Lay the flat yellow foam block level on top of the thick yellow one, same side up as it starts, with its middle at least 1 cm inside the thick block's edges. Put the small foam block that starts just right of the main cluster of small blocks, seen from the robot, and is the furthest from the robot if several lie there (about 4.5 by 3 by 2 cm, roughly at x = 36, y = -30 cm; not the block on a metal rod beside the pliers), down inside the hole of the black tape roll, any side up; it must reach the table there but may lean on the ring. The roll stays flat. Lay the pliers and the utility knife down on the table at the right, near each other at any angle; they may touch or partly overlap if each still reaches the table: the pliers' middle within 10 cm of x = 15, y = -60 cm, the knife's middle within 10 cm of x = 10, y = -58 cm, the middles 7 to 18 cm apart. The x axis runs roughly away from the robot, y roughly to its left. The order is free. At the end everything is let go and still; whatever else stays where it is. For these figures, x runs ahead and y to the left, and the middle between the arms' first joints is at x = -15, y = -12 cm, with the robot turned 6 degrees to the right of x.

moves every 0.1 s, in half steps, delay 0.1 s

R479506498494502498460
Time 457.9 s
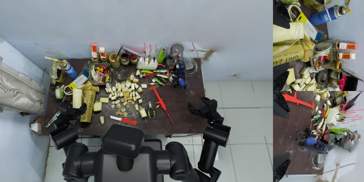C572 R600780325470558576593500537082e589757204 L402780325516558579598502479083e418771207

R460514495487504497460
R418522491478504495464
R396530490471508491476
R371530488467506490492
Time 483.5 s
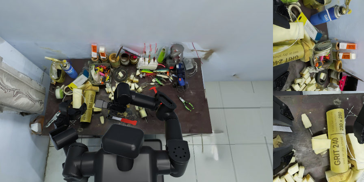C572 R457796303466594505519501598052e546736296 L402780325516558579598502479082e418771207

R610518451498504475500e570442525
R602522458499502476500
R590524459498500480500
R566520469499500486500e535466509
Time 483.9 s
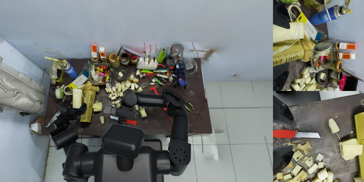C572 R478801293482598504522500598052e557729299 L402780325516558579598502479082e418771207

R542514478499500489500e521464510
R522504493501500493500
R507500498
hold
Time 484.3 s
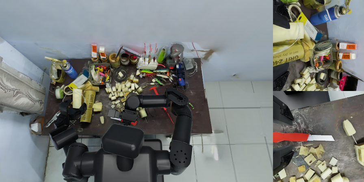C572 R483802290487599503522500597052e560726300 L402780325516558579598502479082e418771207

hold
hold
R506514500500502500494
R511530499502504501494
R510542498499504502495
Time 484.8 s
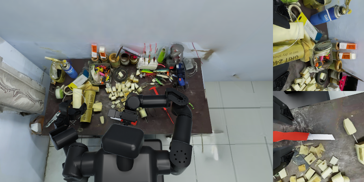C572 R484805291487599505524499597048e561727299 L402780325516558579598502479082e418771207

R502542494497504500500e506514492
R498538499e500504497
R500534500
R497520500
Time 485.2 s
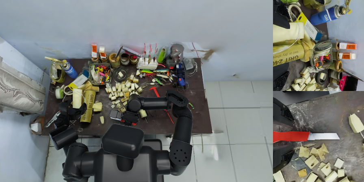C572 R484813291487599504525499597047e562730298 L402780325516558579598502479082e418771207

R498508496
R500502500500500500460
R500502500500500500460e502490504
R500502500500500500462e502490504
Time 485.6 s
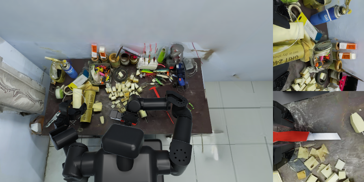C572 R484814290487599503526500597027e562731297 L402780325516558579598502479082e418771207

R500500500500500500474
R500500500500500500474
R500500500500500500474
R500484500
R500468500
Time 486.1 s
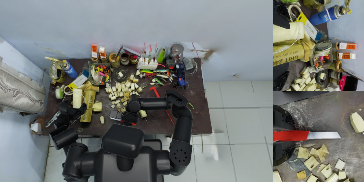C572 R485813290487599503526500597027e562729298 L402780325516558579598502479082e418771207

R500446503
R503434505
R504444508
R504458508
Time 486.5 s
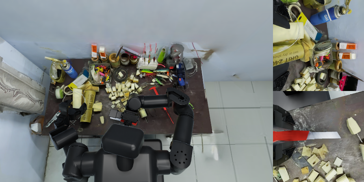C572 R485802290487599503525500597028e563723300 L402780325516558579598502479082e418771207

R502478504
R499490504
R499496502e503488503
R499496502
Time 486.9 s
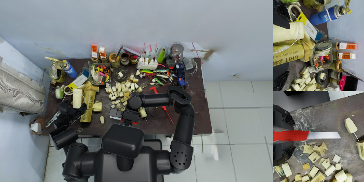C572 R485800291487599504526500597028e563720301 L402780325516558579598502479082e418771207

hold
hold
hold
R523500501
R546500502
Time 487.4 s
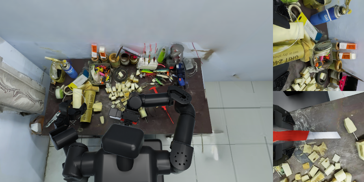C572 R487800291487599504526500597028e567719300 L402780325516558579598502479082e418771207

R582500502500498500490
R605498500
R622498501499498502490
R625496498500496503490e619482428
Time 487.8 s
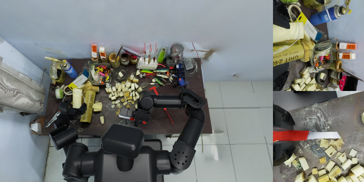C572 R508800292487599503524500597028e585718291 L402780325516558579598502479082e418771207

R629496499e617476415
R630492498
R628494498500498500490
R626494497
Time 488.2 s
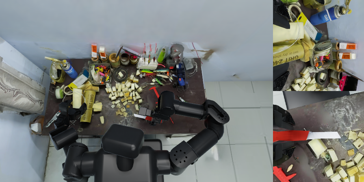C572 R539800294487599504524499597027e609712268 L402780325516558579598502479082e418771207

R631494493499496502490e584432348
R644496488497494500490e571432327
R653498483497494500490e550440317
R664500479496494499490e529442323
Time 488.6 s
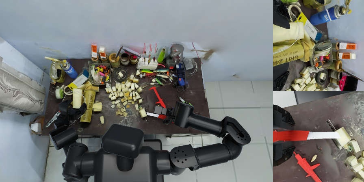C572 R559799296486599506522497598027e619704246 L402780325516558579598502479082e418771207

R668504478494496498490e511444352
R652508485
R633506498497500500490
R636506503
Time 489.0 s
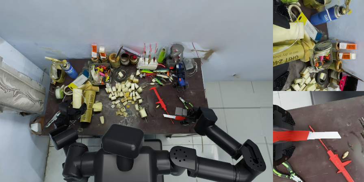C572 R590800293486599503518500598027e621696223 L402780325516558579598502479082e418771207

R591540501
R548572499498500499490
R508570494
R504552495
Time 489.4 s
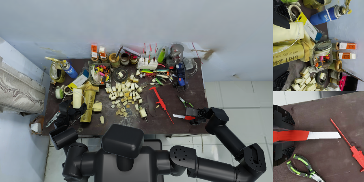C572 R603810294486599503518500598027e621696222 L402780325516558579598502479082e418771207

R500530497
R500514497
R500506500
hold
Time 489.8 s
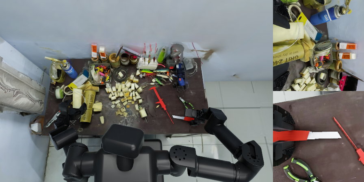C572 R603814293486599502519500598027e622697225 L402780325516558579598502479082e418771207

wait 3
R500500500500500500520
R500500500500500500520
R500500500500500500517
R500500500500500500508
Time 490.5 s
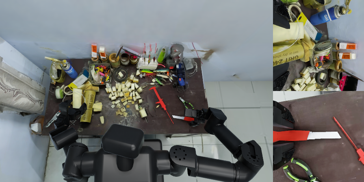C572 R603814293486599502518500598044e622697225 L402780325516558579598502479082e418771207

hold
hold
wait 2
R500480500
R500460500
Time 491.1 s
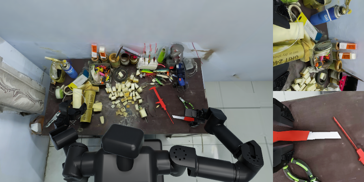C572 R603812293486599501518501598045e621696223 L402780325516558579598502479082e418771207

R500430506
R500412506
R499424507
R498444506
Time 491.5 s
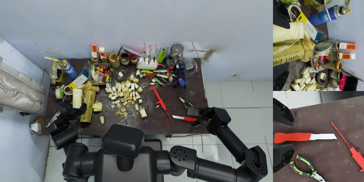C572 R603799293487599502518501598045e621694219 L402780325516558579598502479082e418771207

R497472503
R499488504
hold
hold
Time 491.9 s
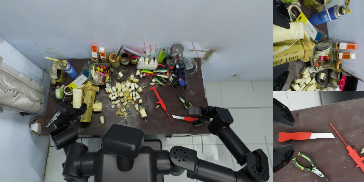C572 R603796293487599502518500598045e620692217 L402780325516558579598502479082e418771207

hold
hold
hold
hold
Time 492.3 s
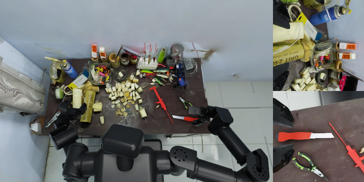C572 R602795293486599502518500598045e620692217 L402780325516558579598502479082e418771207

hold
hold
hold
hold
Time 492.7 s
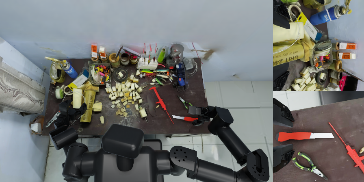C572 R603795293486599502518500598045e620692217 L402780325516558579598502479082e418771207

hold
hold
hold
hold
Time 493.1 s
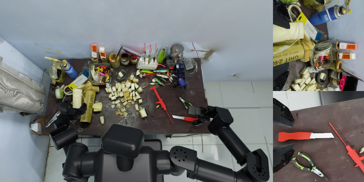C572 R603795293486599502518500598045e620692217 L402780325516558579598502479082e418771207

done
